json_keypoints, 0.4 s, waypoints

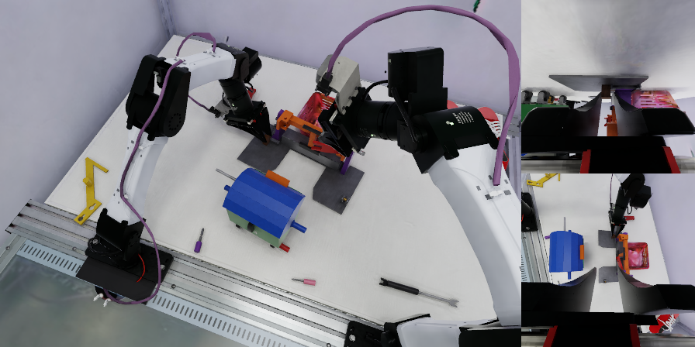R 280 -50 297, 32 77 -55, 95 -24 22, 44. L 422 121 29, -9 -37 -93, 98 -21 -1, 24. Camera -153 -67 800, 50 17 -85, 33 -94 1
{"right": {"points": [240.9, -142.8, 362.7, 249.2, -42.6, 289.7, 309.9, -57.8, 303.9]}, "left": {"points": [432.7, 165.2, 140.0, 443.5, 116.5, 28.7, 400.5, 125.6, 29.2]}}

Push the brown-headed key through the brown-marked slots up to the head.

{"right": {"points": [224.2, -101.9, 354.9, 215.3, -23.5, 259.1, 276.2, -21.0, 276.5]}, "left": {"points": [433.3, 191.4, 184.1, 451.3, 143.2, 73.6, 411.1, 157.1, 69.2]}}
